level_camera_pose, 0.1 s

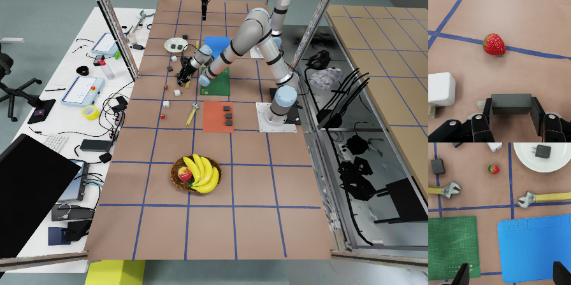R -45 679 1343, -4 100 3, 5 -3 100, 89. L -231 985 1058, -68 71 -18, -25 0 97, 45. Camera 1019, 3 88 48, 100 -3 0
R489670586496600503505497600089 L442746514432571482475500597045

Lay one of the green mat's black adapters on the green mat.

L448734515438576480468499595031
